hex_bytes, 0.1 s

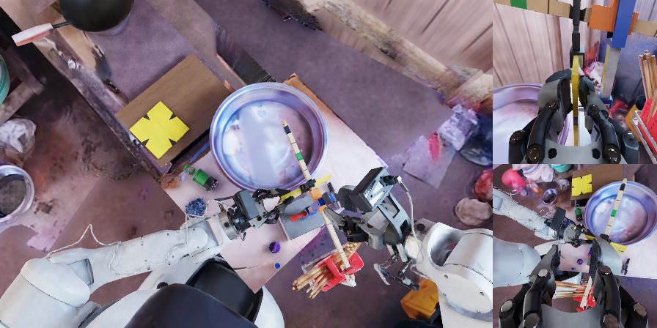R 162 724 92, -69 56 46, 67 27 69, 39. L 103 957 143, 89 -19 42, 43 0 -90, 6. Camera 1176, 0 97 23, 100 0 0

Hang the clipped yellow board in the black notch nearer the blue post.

800800800800800800AB6800800800800800800FFF
